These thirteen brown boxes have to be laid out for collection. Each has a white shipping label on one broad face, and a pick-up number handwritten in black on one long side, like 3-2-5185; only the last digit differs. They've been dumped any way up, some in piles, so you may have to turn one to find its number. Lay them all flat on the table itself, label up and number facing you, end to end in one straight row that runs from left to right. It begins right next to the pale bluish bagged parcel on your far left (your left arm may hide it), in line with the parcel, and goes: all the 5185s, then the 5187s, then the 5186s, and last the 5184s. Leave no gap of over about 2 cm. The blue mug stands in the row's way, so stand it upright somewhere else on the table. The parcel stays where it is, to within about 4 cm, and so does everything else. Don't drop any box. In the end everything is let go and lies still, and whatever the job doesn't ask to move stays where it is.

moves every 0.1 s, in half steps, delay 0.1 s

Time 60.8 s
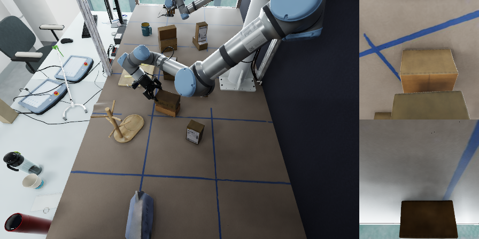C556 R481736775504551586400500505088 L470724445562574473540500592079

L355420537543514570490
L342384550553516583490
L349348559557518589490
L370326563559518585490
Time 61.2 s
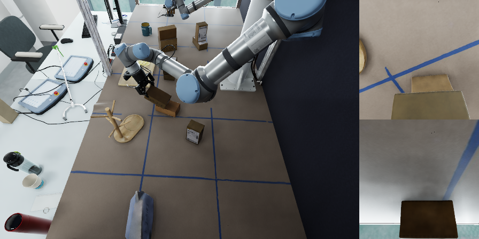C556 R481736775504551586400500505088 L453715449535592485547496588079

L401324558552516575490
L434352547542512556490
L463396532528508537490
L480436520516504522490
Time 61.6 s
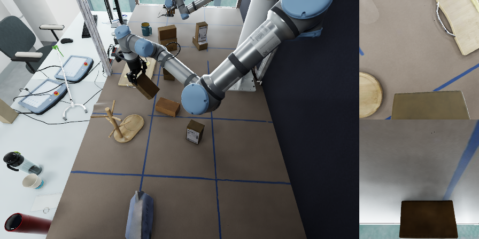C556 R481736775504551586400500505088 L441696456506600504554493584079

L491466511509502511490
L497484506505502506490
L498492502
L500496502
